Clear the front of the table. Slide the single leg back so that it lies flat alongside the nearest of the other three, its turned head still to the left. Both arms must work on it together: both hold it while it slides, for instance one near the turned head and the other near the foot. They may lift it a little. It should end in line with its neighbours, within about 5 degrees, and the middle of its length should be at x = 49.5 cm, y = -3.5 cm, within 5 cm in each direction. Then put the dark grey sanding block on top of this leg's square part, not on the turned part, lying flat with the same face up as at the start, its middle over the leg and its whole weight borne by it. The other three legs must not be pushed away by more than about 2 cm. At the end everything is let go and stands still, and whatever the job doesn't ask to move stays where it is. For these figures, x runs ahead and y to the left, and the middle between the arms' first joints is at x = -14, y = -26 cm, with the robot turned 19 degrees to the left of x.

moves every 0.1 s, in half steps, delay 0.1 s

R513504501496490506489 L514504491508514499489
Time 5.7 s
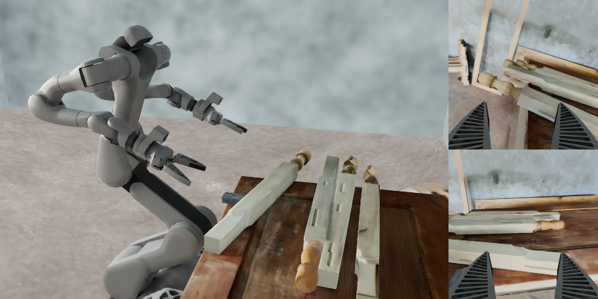C520 R475669636588537469466503406119e331625711 L519670762587541472482473405119e363624800

R525506504492480512489 L525506482516528498489
R547504510487466518495 L544504464524544495494e603584611
R560506512482458521500 L555504454530556495500e650586639
R568504511480456522500 L562506447535562496500
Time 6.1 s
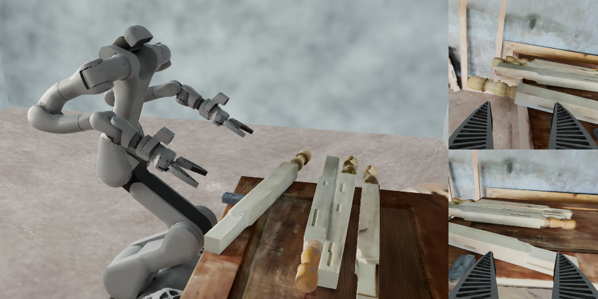C520 R480673636587546482482494402107e335637696 L524672759579545459461486409107e376633813

R568504511480454522500 L563506451534562494500
R567506507481454524500 L565506457536560493500
R565508504479456525500 L563510462538560492500
R563506498477456524500 L564510466538560492500
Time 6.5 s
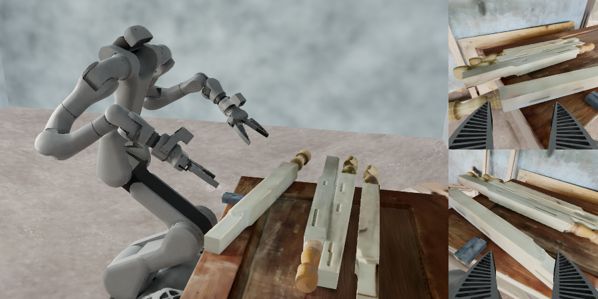C520 R492676640580560503517483403107e353653659 L535675750558556441426507433107e414638837

R561510499477456524500 L564512466538560492500
R560510495477456524500 L567508469538558492500
R560508490477456524500e611400356 L570506470537558491500
R561504486478460521500e607392381 L574502475534556489500
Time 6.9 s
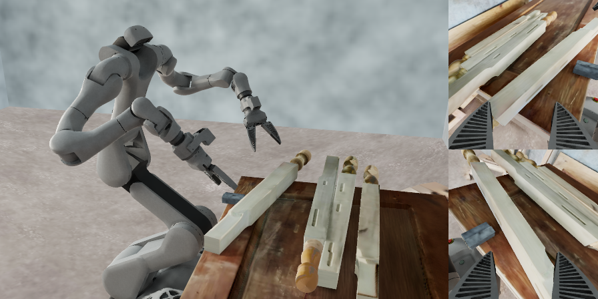C520 R503682644562576519551478417107e375644626 L544681742531571437405519475107e451621845

R559498476477464517500 L580494479534554487500
R560490478479466512500 L588482478532552484500
R564482476482470509500 L589482469533558486500e638486406
R559480480485474506500 L577482461529554487500e624492403
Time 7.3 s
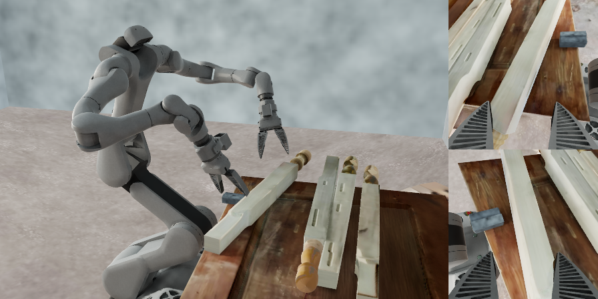C520 R509690646542588524576481437107e395629610 L552689738511584447403521515107e479607836

R553480489487476505500 L566482459526550488500e608484405
R538488499491482503500 L551472464513532489500e568474436
R530488502494488500500 L531478474504518492500
R516494503498494501500 L514490491501508497500
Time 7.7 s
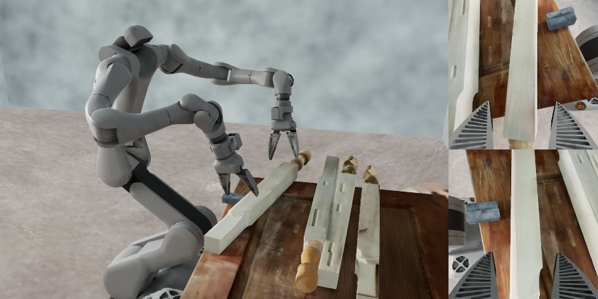C520 R515691644533592522585481451107e407625609 L561689733501591458413521544107e496606822

R509492501 L505496496
R506496500e502490495
hold
R505492496
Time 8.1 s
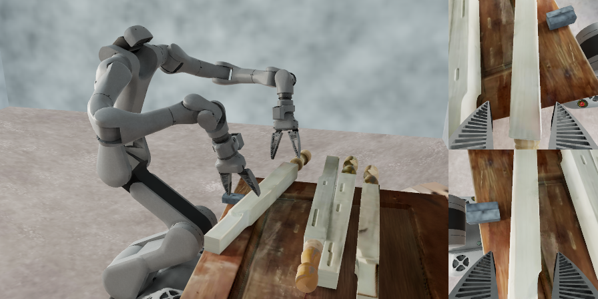C520 R517691645532592523586482453107e409625608 L562688732501591459414522546107e497605821

R503496497
hold
hold
hold
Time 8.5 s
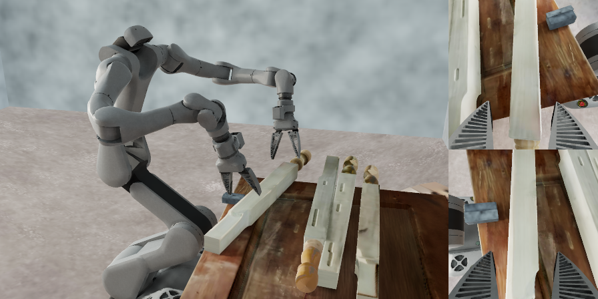C520 R517690644532592522586481453107e410624608 L562688732501591459414522546107e497605820

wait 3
R507518506 L499518492
R514536510 L498538484
R520550514 L498554477
R520560518500498500500 L495562476502498499500e511502483
R515554518 L496552478e512494485
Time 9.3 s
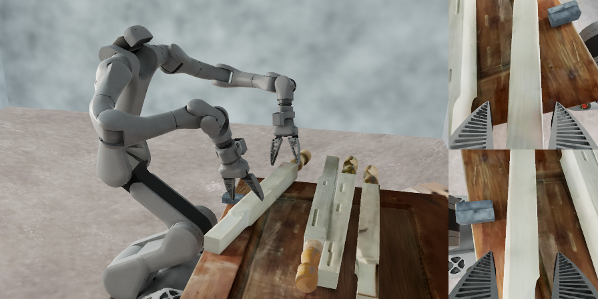C520 R520697646533592522586481453107e411627610 L561697728500591459414521547107e498608818

R514542514 L512524485
R510528509e506504504 L512516491
R505520507e503500501 L504516492
R507502502 L503508497e506490498
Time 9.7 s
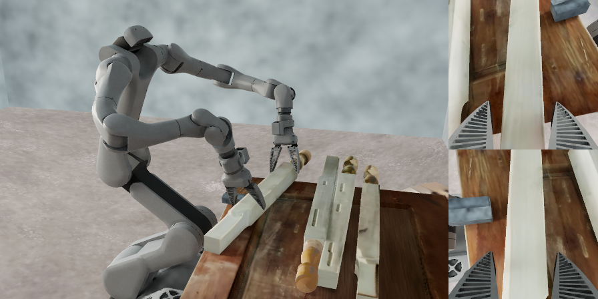C520 R522705648532592523586482453107e413630612 L561703725501591459414521546107e500608816

L502504499e504488500
L511492502
L506496500
L504498500
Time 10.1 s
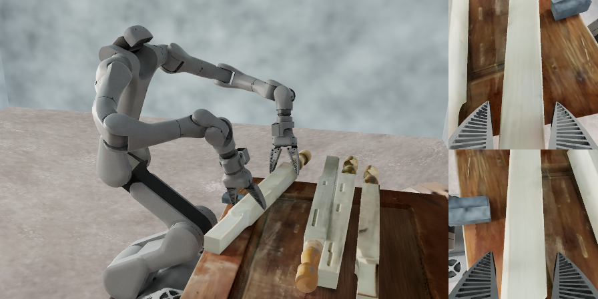C520 R522706648532592523586481453107e413630612 L561704725501591459414521546107e501607815

hold
hold
hold
R500498500500500500460 L500500500500500500460
R499498498500500500460 L500500500500500500460
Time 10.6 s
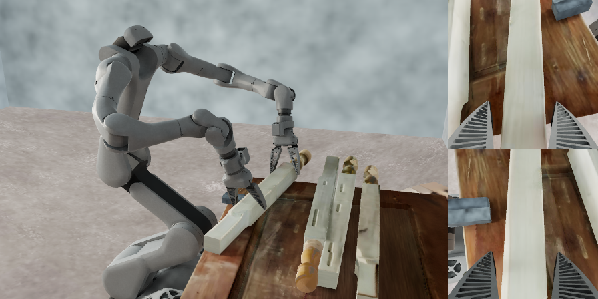C520 R523705648532592523586481453098e413630612 L561704725501591459414522546098e501607815

R499500498500500500460 L498500501500500500460
R500500500500500500460 L500500500500500500460
R500500500500500500460 L502500499500500500460
R500500500500500500460 L500500500500500500460
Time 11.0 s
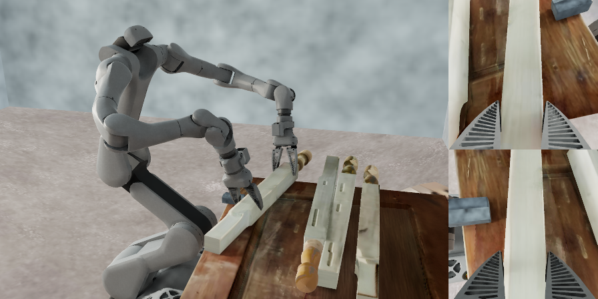C520 R523705648532592523586481453078e413630612 L561704725501591459414522546076e501606815

R500492500 L501492502
R500484500 L500484500
R509474495 L507474495
R521468488499496498490 L514466491499498498490
R540478475499494498490 L526474484499494498490e513474489
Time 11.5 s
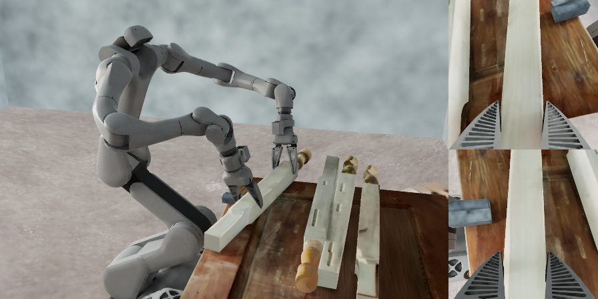C520 R523703648532592523587482454078e415629612 L561702725501591459413521546076e501605815

R554488467499492498490 L533484479499492498490e520474478
R573492460499490498490 L548480474499490498490
R583492452499488496490 L552482468499488498490
R583492452499488498490e570474517 L550490467499486498490
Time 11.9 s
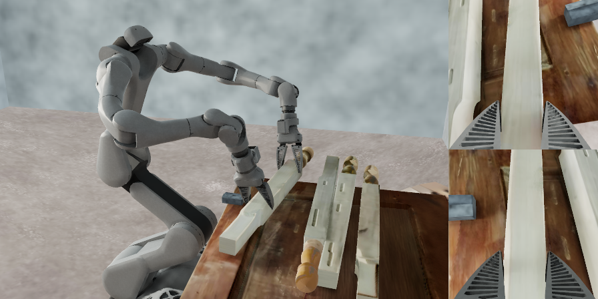C520 R533702641530592525590482459078e423627614 L567700720503591459411521541076e504603810

R585492454499488498490e579470522 L550490467499486498490
R586482455499490496490 L550490469499488498490
R583486459499490496490 L549492471499488498490e521480454
R567498467499492498490 L538502475500490500490e519482459
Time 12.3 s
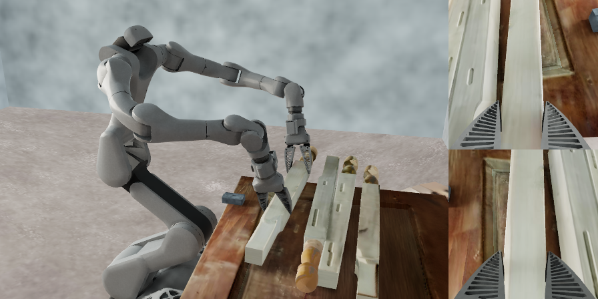C520 R548703632528592527593482467077e437623619 L575699714507591459408521533075e508603802

R557502475501494497490 L537498480499492498490
R534508483 L522506485
R519514493 L511516494
R509514497e510490505 L506514498
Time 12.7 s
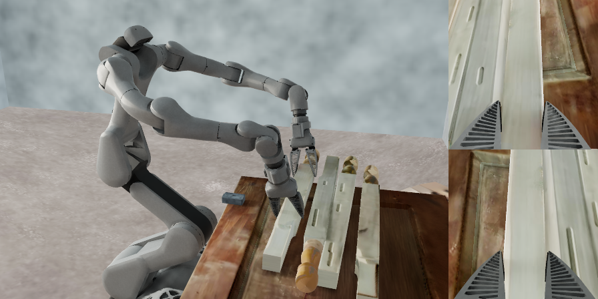C520 R556704628527592529594482470077e449621627 L580701711509591459407522529075e510601796

R506510498e504490499 L502512499
R500500500 L500500500
R500500500 L500500500
R498494501
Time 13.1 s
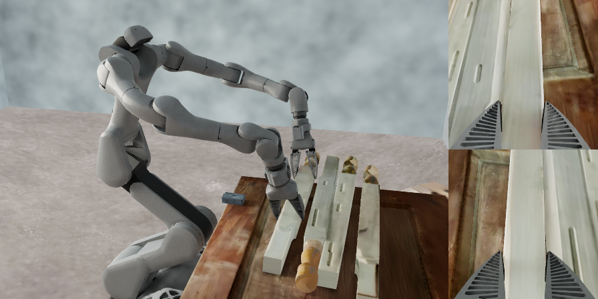C520 R557706628527592529594481470076e449620627 L580703711509591460407522529074e510602795

R501494502
hold
Re508502510
Re508502510
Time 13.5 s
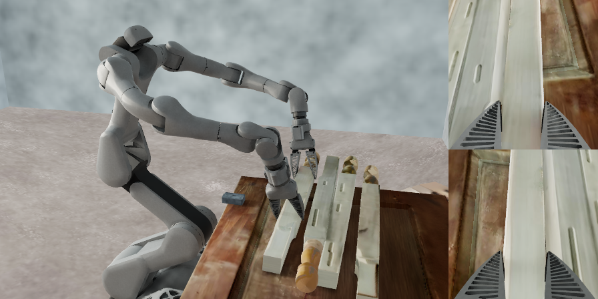C520 R557705628528592528594481470076e449620627 L580703711509591460407522529074e510602796

R499504503
hold
hold
hold
R500500500501500502514e507498506 L500498500500500500515
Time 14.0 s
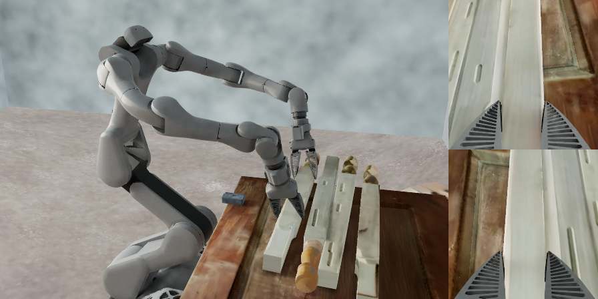C520 R557705628528592528594481470076e449621627 L581703711509591460407522528073e510602796

R500498500501500502513e508494504 L500498500500500500515
R500494500500500500512 L499498503500500500515
R501492497 L499496503
R491472488 L498482507
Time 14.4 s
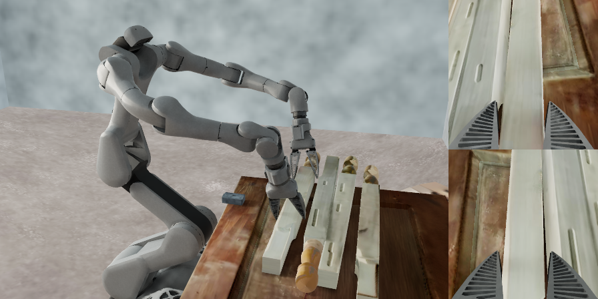C520 R557705629527592529594482470086e448620627 L581703711509591459407522528086e510601796

R482448481 L496468512e502472516
R463436499489480498500 L496448523e498462529
R446436522475460495500e443454432 L501430532
R433458548467448493500e440454435 L496430536
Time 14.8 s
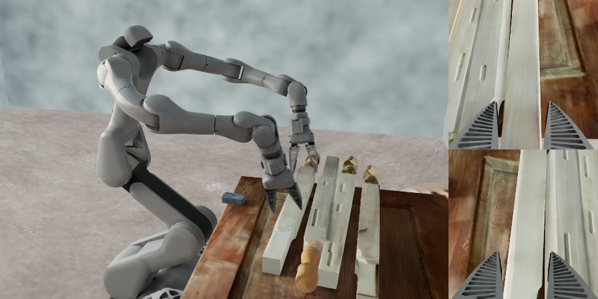C520 R551696630525593526596479481087e443617620 L580695715509591459407522529086e509597801

R438464563466446489500 L490434538
R435482573464444490500 L488436543
R433494578465444492500 L487438545
R432500581466444494500 L489450538e485462533
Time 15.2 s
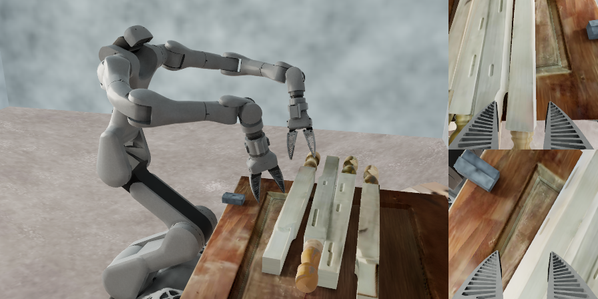C520 R538691645524596512593473526087e433611611 L578682722509591459407522529086e506591809

R434502582466444494500 L490462531e488462526
R435508584466442494500e504474494 L498466522
R435510584466442494500e515472499 L499476515
R448500583466442489500 L496492508
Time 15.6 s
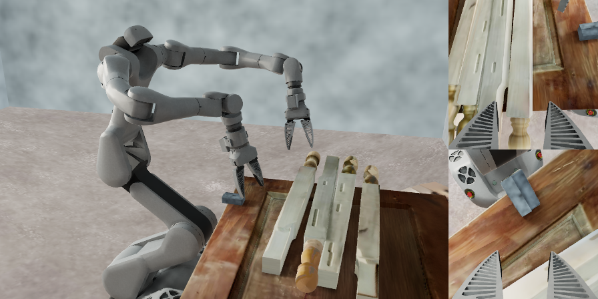C520 R523694662527596498572482567087e432609609 L576675728510591459407523529086e504585815

R441512584466442489500 L496498501
R445520571472452493500 L495500498
R453520558478462498500e546468519 L495500498e502480495
R475512535482472498500e544460516 L496500500e502478495
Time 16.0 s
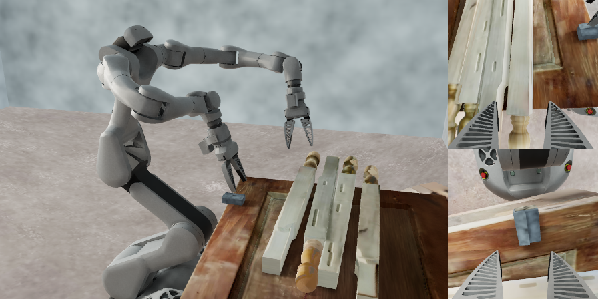C520 R510697678535593489542495591087e436608612 L575675729509591460407522529086e503585815

R498498522487480494500 L508486497
R500500506492492496500
R497504497e510488503 L494510500
R502502493 L496506501
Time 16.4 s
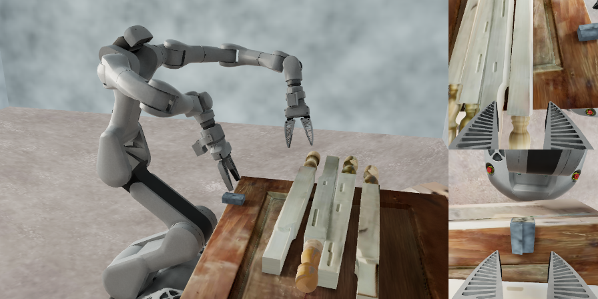C520 R508698683538591487531501595087e442604614 L576674729510591459407522528086e504583815

R504500494
R500502494
R499504492
R500504494
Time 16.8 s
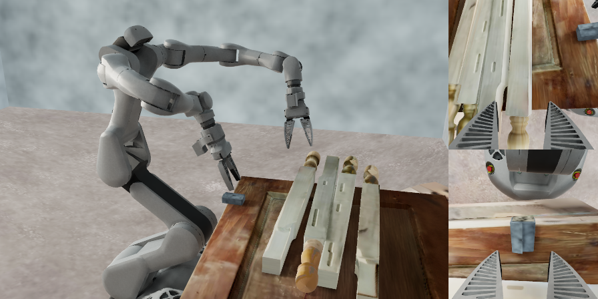C520 R508698682539591487531501595087e442603614 L576674729509591459407522529086e504582815

R500502496
hold
hold
R499518498
R500534500
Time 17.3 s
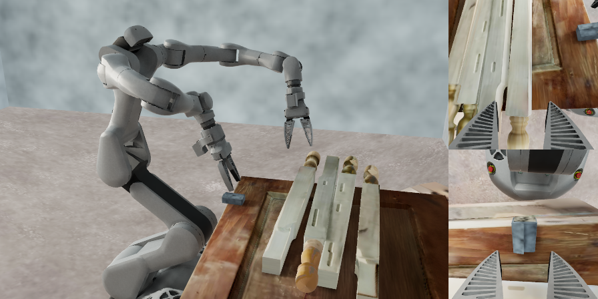C520 R508699682538591486531502595087e443603614 L576674729509591459407522529086e504582815

R501546502
R499554503e514494510
R497548503e519482510
R511524502
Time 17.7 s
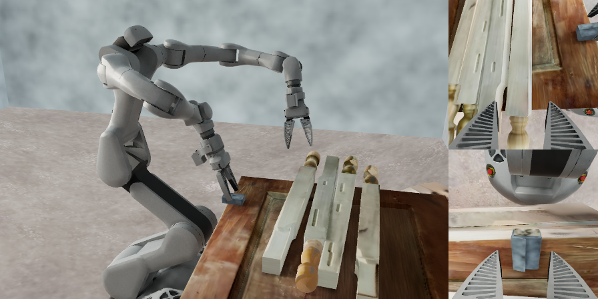C520 R507709681537592486531502595087e444604615 L576674729509591459407522529086e504582815

R507514502
R503512501e515480507
R499510503e513480506
R511492502
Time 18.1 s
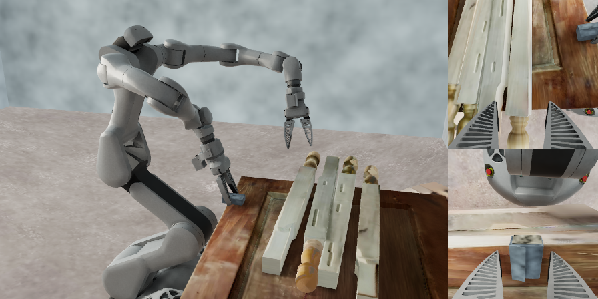C520 R507713681537592486531502595087e446602617 L576674729509591459407522529086e504582815

R507496502
R505498502
R503498503
R503498503
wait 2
